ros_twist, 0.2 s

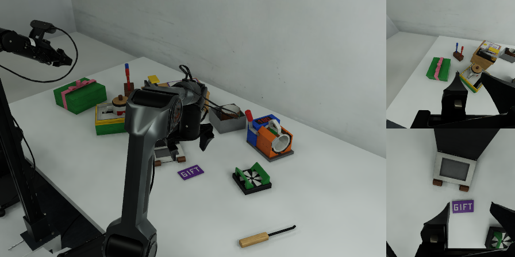R 367 -90 65, 7 16 -98, 95 -31 2, 90. L 250 359 262, 80 21 -57, 24 -97 -2, 49. Camera -274 -748 738, 60 59 -54, 70 -71 -1

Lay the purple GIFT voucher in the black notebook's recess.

right_twist: {linear: {x: -0.022, y: -0.040, z: -0.042}, angular: {x: -0.04, y: 0.06, z: 0.07}}
right_gripper: {position: 0.092}
left_twist: {linear: {x: 0.000, y: 0.000, z: 0.000}, angular: {x: 0.00, y: 0.00, z: 0.00}}
left_gripper: {position: 0.050}
